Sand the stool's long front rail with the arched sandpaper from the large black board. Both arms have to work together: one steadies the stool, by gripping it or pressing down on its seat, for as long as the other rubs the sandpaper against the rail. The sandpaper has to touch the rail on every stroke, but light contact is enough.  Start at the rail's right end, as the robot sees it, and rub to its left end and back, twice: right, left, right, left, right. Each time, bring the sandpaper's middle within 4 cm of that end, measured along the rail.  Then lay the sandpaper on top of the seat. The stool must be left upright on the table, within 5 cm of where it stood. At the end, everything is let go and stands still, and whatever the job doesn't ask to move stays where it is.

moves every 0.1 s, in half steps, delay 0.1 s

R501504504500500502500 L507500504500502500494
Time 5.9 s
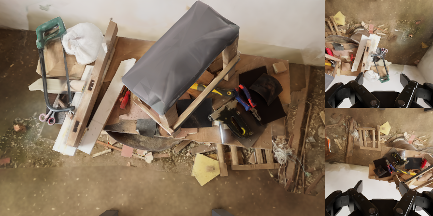C575 R619634262499588547400500498088 L392632263500587549400500501088

R502510509499498504500 L515502508500504500494
R503524521496496509493 L534504519500510500488
R504532532495496513493 L549504527500516500494
R507546545491494520489 L569508538500522500488
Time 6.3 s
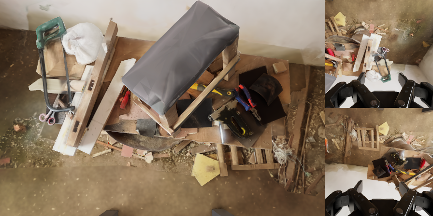C575 R619638265493589545400495496081 L397633265503587548400500506075

R510550552492494523500 L580506544502526499494
R511564563489490526493 L598508555502530499488
R512568569489490528500 L605508559502534499493
R512576577488488532493 L618512564500536498488
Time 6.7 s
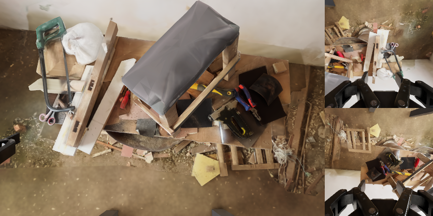C575 R621649276477589539403478492074 L413634274512587548403500524062

R513580581487490536495 L623512568500538498494
R514588586487488538492 L635512572500542498488
R515590590484488539500 L640512576502544499494
R514592592484486539493 L646514577502546499488
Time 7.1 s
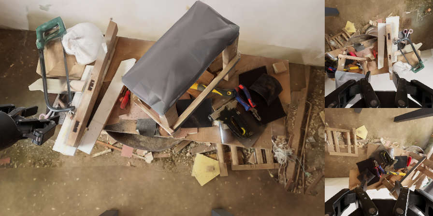C575 R624665291454584529411455488066 L437637287525587544412501548050

R516594595484486541500 L648514578502546499494
R516596595486486542493 L648514578502546500488
R515596596486486542500 L647514580502546499494
R516594595484488541493 L646514577502546499488
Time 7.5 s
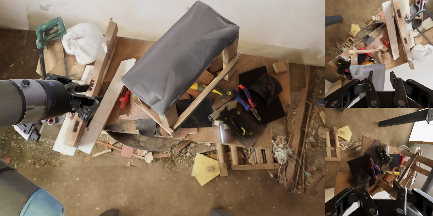C575 R626682308431571516427433487059 L463640302537586536430500571038

R516594593484488539500 L642514576500544498493
R515590588485488537492 L637514573500542500488
R514588586487486538500 L631514569500540500493
R513580580487488536492 L622514563502538499488
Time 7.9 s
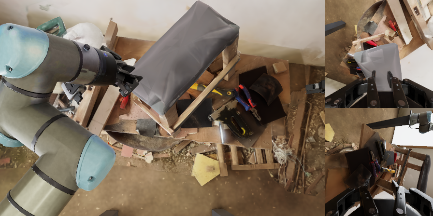C575 R629698325415553503447416489051 L488642315546586525452501587025

R514576576488490532500 L615512559502536499493
R512566567489492528493 L602514554500532498488
R512562561489492526500 L595510550500530500494
R508552549492492523493 L577510540500524500488
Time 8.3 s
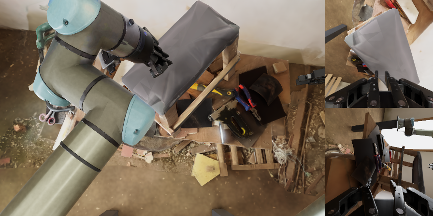C575 R632711337406535495465406493044 L508644326551585515471500596013

R506544541493494519500 L566508533500522500493
R503530528495496511493 L544506521500514500488
R502522519496498507500 L531504516500510500493
R500510508 L515502506500504500494
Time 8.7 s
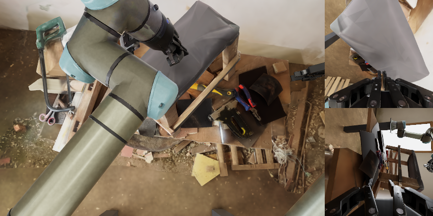C575 R633717343404527491474404496037 L517645330552585510481500598000

R499504504 L508502502
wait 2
R496508501
R491516502500498500500
R483530502498496500500
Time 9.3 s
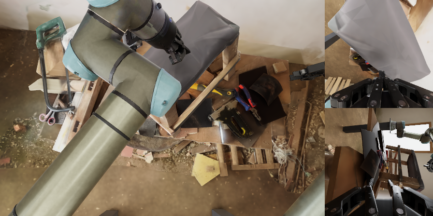C575 R632718344404526491474403496037 L518645331552585510482500598000

R479538501496494501500
R475538500496494499500
R473534500
R469520499
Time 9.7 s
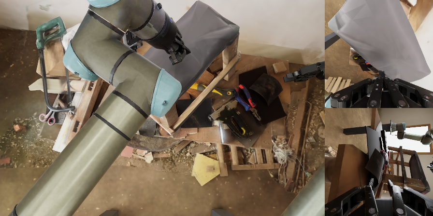C575 R628725344404526487474403497037 L518645331552585510482500598000

R467508498
R466496498
R464496495
R467496494
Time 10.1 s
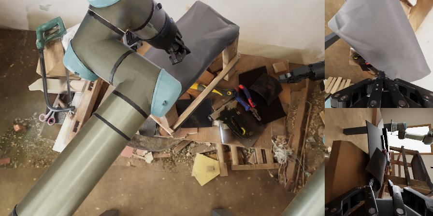C575 R622726343404526487474403497037 L518645331552585510482500598000

R468496494
R476496496
R482496498
R492496500500500500464
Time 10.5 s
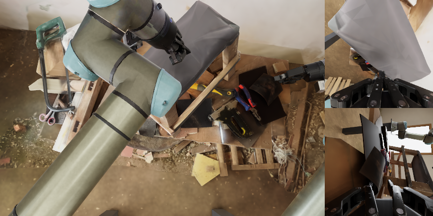C575 R617726342404526487474403497037 L518645331552585510482500598000

R496494501500500500464
R496486501500500500464
R494480501500500500480
R490468500500500500489
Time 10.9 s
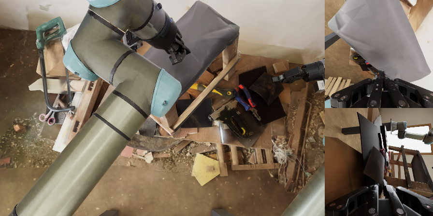C575 R616725342404526487475403497010 L518645331552585510482500598000

R486462499500500500490
R490472498500500500492
R496488499500500500494
R500498500500500500495
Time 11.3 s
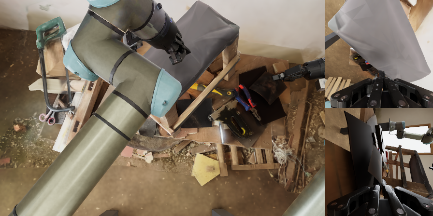C575 R614720342404525487475403497006 L518645331552585510482500598000

R500498500500500500495
R498488501501502496495 L500502500
R496480501502506492495
R489458503501514486495 L500506500
R484444504501522480495 L500508502
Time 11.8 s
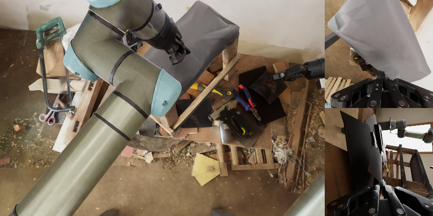C575 R613718342405529490471404497006 L518646331552585510482500598000

R480428505500528473495 L500512502
R478424505501530469495 L498514500
R474424504499532469495 L498516500
R472430505500534467495 L498518500
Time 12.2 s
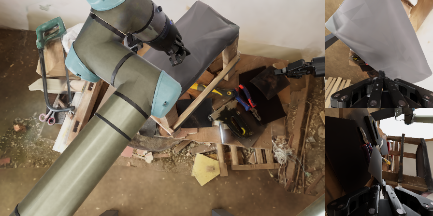C575 R610705343412546507454411504006 L518649331552585509482500598000

R470442505500534467495 L498514501
R468452504502534467495 L496518501
R464464505500536465495 L496518501
R459466506501540461495 L496520501
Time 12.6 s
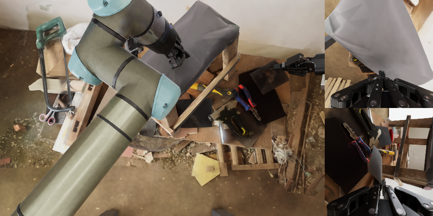C575 R604696344427563526438423516006 L518652331552585509482500598000

R457470508500544457495 L496518501
R455472505501546455495 L496518501
R453476505501548455495 L495518503
R453476505501548455495 L497518503
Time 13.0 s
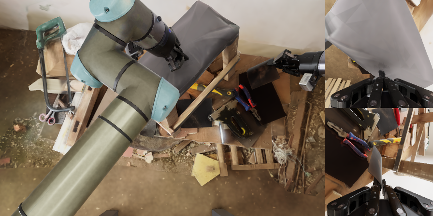C575 R596691345458580543426442535006 L517656331552585509482500598000

R455478505500546457495 L497516503
R457480506500542457495 L498516501
R464484503501536463495 L496512501
R468484504502532467495 L496512501
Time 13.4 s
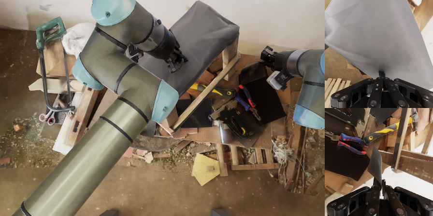C575 R588688346494587549426463556006 L517658331552585509482500598000

R481490503501524480495 L496508501
R484494504501516486495 L498506501
R495498503499508494495 L498504501
R496500501 L498504501
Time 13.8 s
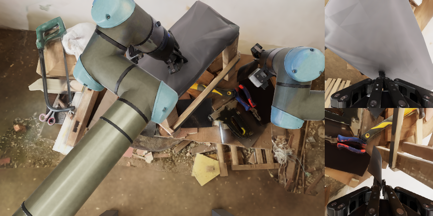C575 R585686346509586550429470564006 L517659331552585510482500598000

L496504501
L496504501
L496504501
L498504501
L498504501
L498504501
L496506501
L496508501
L498510501
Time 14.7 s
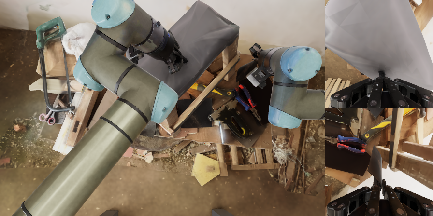C575 R585686346509586549430471565006 L517659331553585510482500598000

L496510501
L496510501
L496510501
L496508501
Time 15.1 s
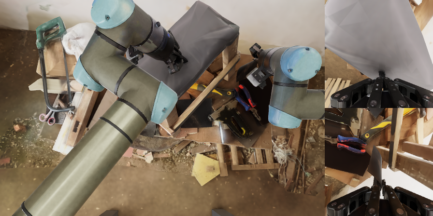C575 R585686347509586549430471565006 L517659331553584510482500598000

L496508501
L496508501
L496508501
L496508501
L496508501
L496508501
L496508501
L496506501
R497498503 L496506501
R495498505 L496506501
R492496508 L496506501
R489494510 L498506501
R486492513 L498506501
R485492513 L496506501
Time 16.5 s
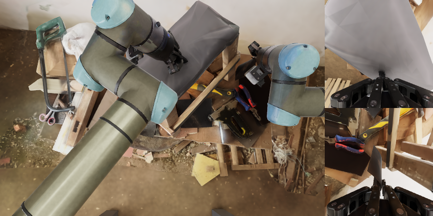C575 R583685348509586549430471565006 L517659331553584510482500598000

R487494511 L496508501
R492496508 L496508501
R491500496 L496508501
R485500486 L496508501
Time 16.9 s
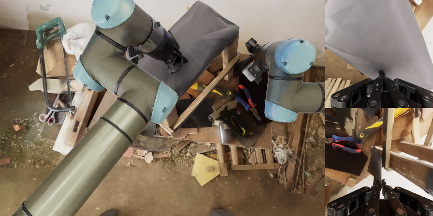C575 R581684350510586549430471565006 L517659331553584510482500598000

R467500465 L496508501
R456498452 L496506501
R440500434 L496506501
R432500424 L496506501
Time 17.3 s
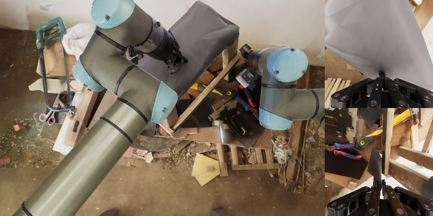C575 R574685342509587549430471565006 L517659331553584510482500598000

R419500410 L496506501
R412500404 L496506501
R406500396 L496506501
R405500394 L496506501
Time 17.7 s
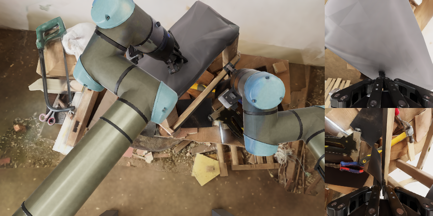C575 R558686325510587549430471565006 L517659331553584510482500598000

R401500391 L496506501
R401502391 L496506501
R405502394 L496506501
R408502397 L496506501
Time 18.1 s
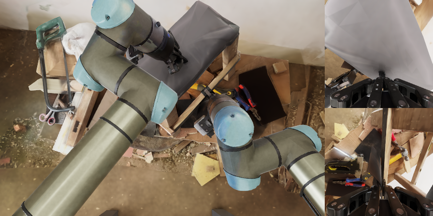C575 R540686305509586549430471565006 L517659331553584510482500598000

R416502405 L496506501
R421502410 L496506501
R436502426 L496506501
R444502437 L496506501
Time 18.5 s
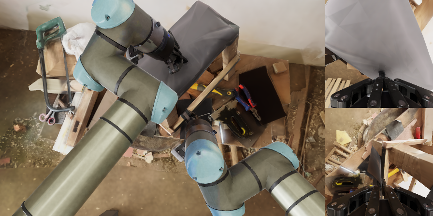C575 R525687289509586549430471565006 L517659331553584510482500598000

R463502456 L496506501
R475500469 L496506501
R491500485 L496506501
R496498493 L496506501
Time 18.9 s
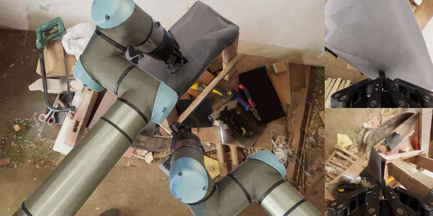C575 R519687283510586549430471565006 L517659331553584510482500598000

L496506501
L496506501
L496506501
L496506501
L496506501
L496506501
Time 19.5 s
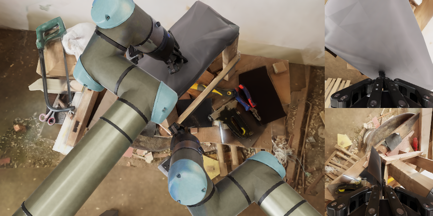C575 R519687283509586549430471565006 L517659331553584510482500598000

L496506501
L496506501
R506502508 L496506501
R512502517 L496506501
R530502538 L496506501
R541502549 L496506501
R559498570 L496506501
R567496578 L496506501
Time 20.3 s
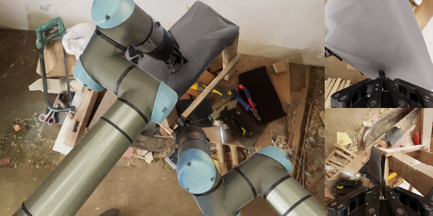C575 R526687291509586549430471565006 L517659331553584510482500598000

R582496594 L496506501
R587496600 L496506501
R595496608 L496506501
R598496611 L496506501
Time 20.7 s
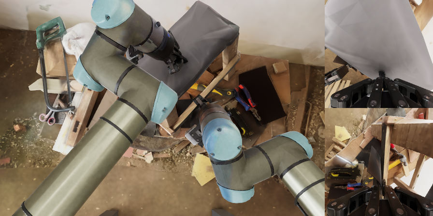C575 R542686308509586549430471565006 L517659331553584510482500598000

R600498613 L496506501
R600496613 L496506501
R596496610 L496506501
R595496606 L496506501
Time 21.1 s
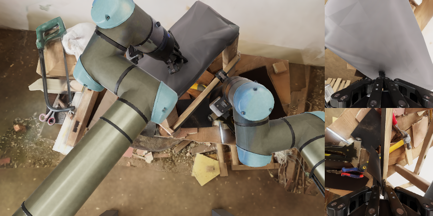C575 R560685329509586550430471565006 L517659331553584510482500598000

R585500597 L496506501
R581500590 L496506501
R566500574 L496506501
R560500564 L496508501
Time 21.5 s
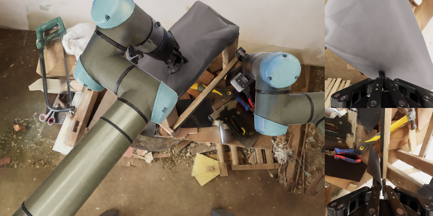C575 R575684345509586550430471565006 L517659331553584510482500598000

R540500545 L496508501
R529500534 L496508501
R504502507 L496508501
R492504492 L496508501
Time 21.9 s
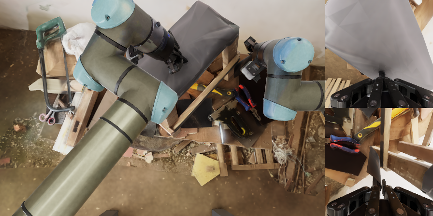C575 R580684351509586550430471565006 L517659331553584510482500598000

R469504466 L496508501
R456500452 L496508501
R438500433 L496506501
R430502425 L496506501
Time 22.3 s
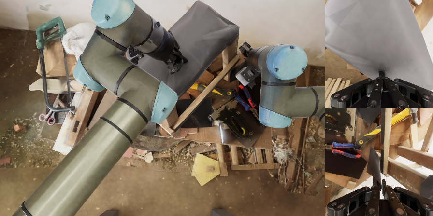C575 R573685343509587549430471565006 L517659331553584510482500598000

R417502410 L496506501
R410502404 L496506501
R403502394 L496506501
R401502393 L496506501
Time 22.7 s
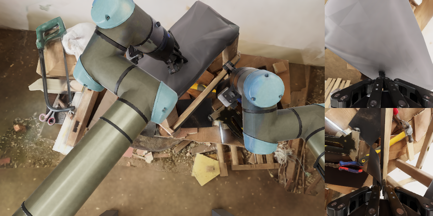C575 R557685326509587549430471565006 L517659331553584510482500598000

R398504388 L496506501
R397504390 L496506501
R401504391 L496506501
R406504396 L496506501
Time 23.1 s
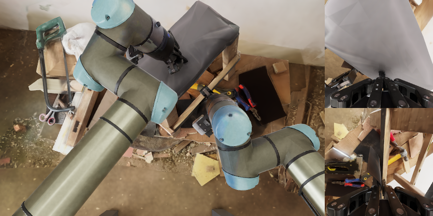C575 R539686306509586549430471565006 L517659331553584510482500598000

R412504404 L496506501
R419504412 L496506501
R432502425 L496506501
R442502436 L496506501
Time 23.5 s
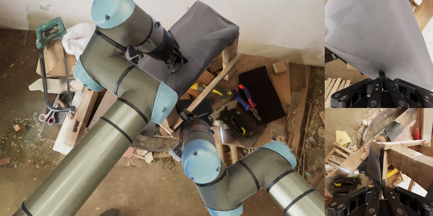C575 R523686289509586549430471565006 L517659331553584510482500598000

R460502455 L496506501
R473502469 L496506501
R495500495 L496506501
R508500510 L496506501
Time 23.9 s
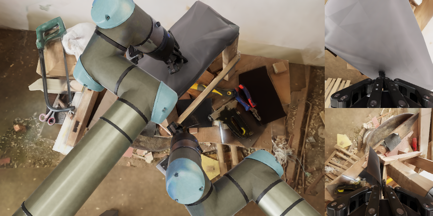C575 R518687283509586550430471565006 L517659331553584510482500598000

R531500534 L496504501
R543498550 L496504501
R561498569 L496506501
R569500579 L498506501
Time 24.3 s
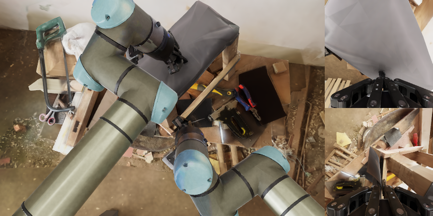C575 R525686290510586549430471565006 L517659331553585510482500598000

R582498592 L498506501
R587496600 L498506501
R595496608 L496506501
R596496610 L496506501
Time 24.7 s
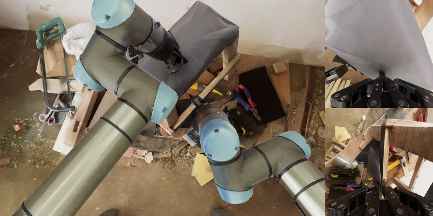C575 R541686308509586549430471565006 L517659331553585510482500598000

R600496613 L496506501
R600496613 L498506501
R596496610 L496506501
R593498605 L496506501
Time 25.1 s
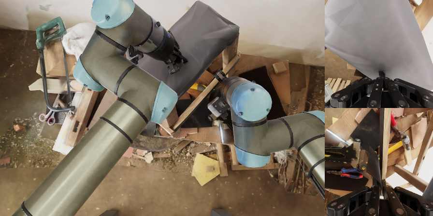C575 R559685328509586549430471565006 L517659331553584510482500598000

R585498597 L496508501
R581498590 L496508501
R568498575 L496508501
R560500566 L496508501
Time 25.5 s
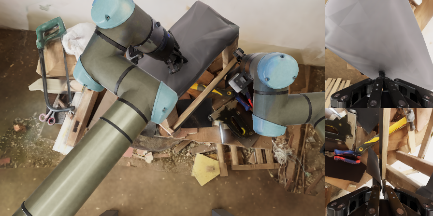C575 R573684345509586550430471565006 L517659331553584510482500598000

R540502545 L496506501
R529502532 L496506501
R513502514 L496506501
R506502508 L496506501
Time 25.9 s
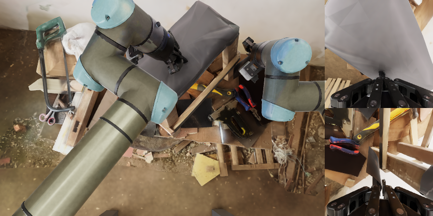C575 R579684351509586550430471565006 L517659331553584510482500598000

L496506501
L496506501
L496506501
L496506501
L496506501
L496506501
R506492491502500500494 L496506501
R512484484503498503494 L496506501
R517466471505498505494 L496506501
R518456467506498508494 L496506501
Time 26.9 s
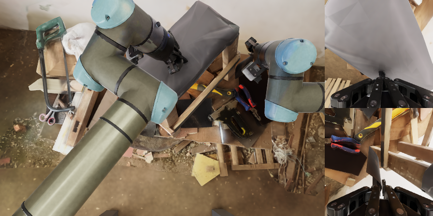C575 R581682349508586551430469564006 L517659331553584510482500598000

R518436461511500513495 L494498499
R516426459514498518495 L493490496
R507412456520496526495 L485474492
R498408456523496530495 L482458489
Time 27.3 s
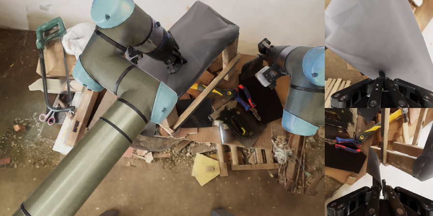C575 R584669342498582558433456560006 L516658330552585509482501598000

R477406461530496538495 L475448486
R460406463531496543495 L469450482
R430408466537494548495 L458452477500500498515
R416406467540492553495 L449458471500500500515
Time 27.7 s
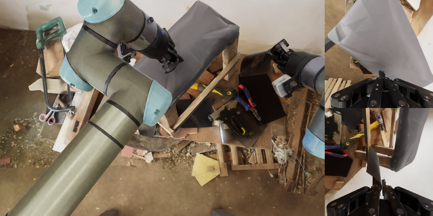C575 R577652335476565572446430547006 L512650327552585509482500598002

R403420474540492553495 L435460463500500500528
R403430482537492550495 L426460457500500500515
R399462500531494541495 L415460452500500500527
R396486513526496535495 L414460448500500500515
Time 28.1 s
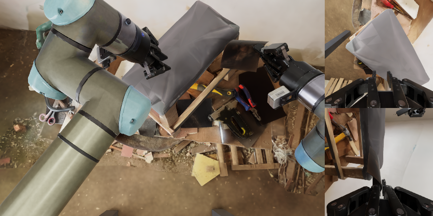C575 R559639332456535583471407524006 L499643319552585509482500598031

R396512528521496530495 L412464447502500500528
R397522534521496530495 L414466450500498500515
R410528538517496523495 L422470456500498500527
R423532535510498517495 L431474460500500500515
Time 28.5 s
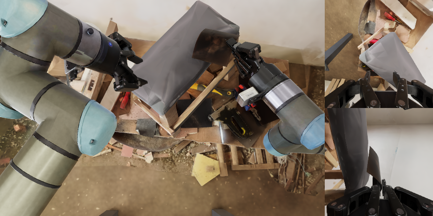C575 R541642338450515585488401510006 L484637310552585509482500598060

R450532529504500507495 L451482472500500500528
R465532526 L464486481500500500515
R480532524 L483492492500498500514
R486532523 L491496496
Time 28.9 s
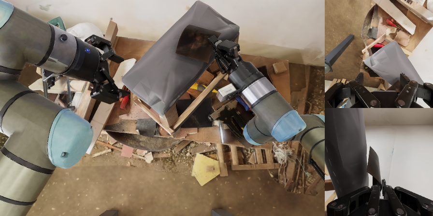C575 R534648344449511585491401508006 L477635306552585509482500598087

R492528517
R495520511
R497510505
R498502501
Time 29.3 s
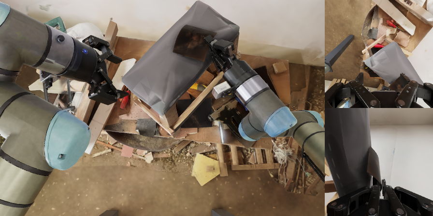C575 R533652346449512585491401508006 L477635306552585510482500598087

hold
hold
R499502498500500500519
R499506498500500500519
